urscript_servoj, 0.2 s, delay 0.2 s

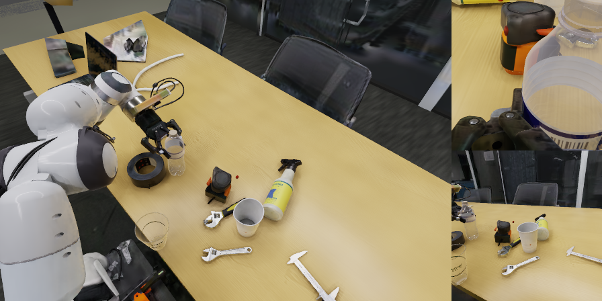R joints 61 45 -6 -72 -38 69 -45, 450 361 121, 15 -88 -46, -98 -19 4, 61. Camera 182 -212 805, 43 51 -75, 76 -65 0
servoj([1.0659, 0.7854, -0.1015, -1.2493, -0.6564, 1.1994, -0.7929])
rq_move(70)

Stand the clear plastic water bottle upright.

servoj([1.0764, 0.8283, -0.1169, -1.2114, -0.6832, 1.1880, -0.7764])
rq_move(191)
